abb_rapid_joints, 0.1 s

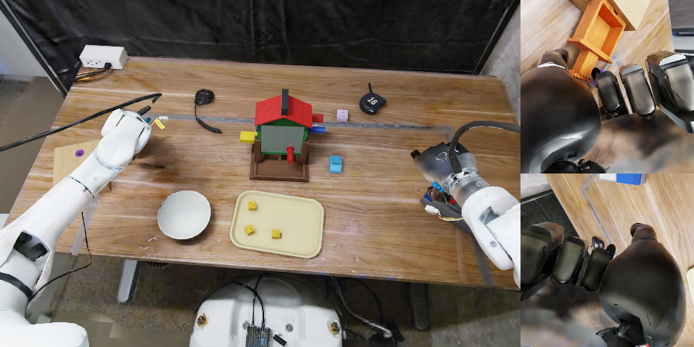R joints -106 -68 40 -148 -55 -12 42, 438 -325 239, 28 -22 -93, -96 -15 -26, 35, tips 3 -135 244, 3 -179 244, 13 -139 144, 30 -147 140, 45 -146 122. L joints 25 50 44 -90 67 14 -58, 610 415 57, -16 48 -86, 96 29 -1, 38, tips -42 135 240, -42 181 239, -17 145 149, 0 151 138, 18 158 128. Camera 38 19 900, 52 2 -86, 4 -100 0
T_ROB_R: MoveAbsJ [-105.7,-68.4,39.6,-148.0,-54.9,-11.6,42.1], vmax, fine, tool0;
T_ROB_R: g_MoveTo 35.2;
T_ROB_R: Set_thumb [2.8,-134.9,244.1];
T_ROB_R: Set_index [3.1,-179.4,244.4];
T_ROB_R: Set_middle [12.8,-139.4,143.8];
T_ROB_R: Set_ring [29.6,-146.9,139.5];
T_ROB_R: Set_little [45.4,-145.9,122.3];
T_ROB_L: MoveAbsJ [24.6,50.5,44.3,-90.4,67.2,13.7,-57.6], vmax, fine, tool0;
T_ROB_L: g_MoveTo 37.6;
T_ROB_L: Set_thumb [-42.1,134.8,239.6];
T_ROB_L: Set_index [-41.7,181.4,239.4];
T_ROB_L: Set_middle [-16.8,145.1,148.8];
T_ROB_L: Set_ring [-0.3,151.4,137.6];
T_ROB_L: Set_little [18.2,157.9,127.7];

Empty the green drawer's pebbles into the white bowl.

T_ROB_R: g_MoveTo 36.0;
T_ROB_R: Set_thumb [2.9,-135.5,243.9];
T_ROB_R: Set_index [3.2,-179.0,244.2];
T_ROB_R: Set_little [45.3,-146.0,122.2];
T_ROB_L: MoveAbsJ [24.8,54.5,42.6,-97.0,66.0,11.7,-59.4], vmax, fine, tool0;
T_ROB_L: g_MoveTo 40.3;
T_ROB_L: Set_thumb [-41.8,135.4,239.4];
T_ROB_L: Set_index [-41.4,180.8,239.2];
T_ROB_L: Set_little [18.1,158.0,127.6];
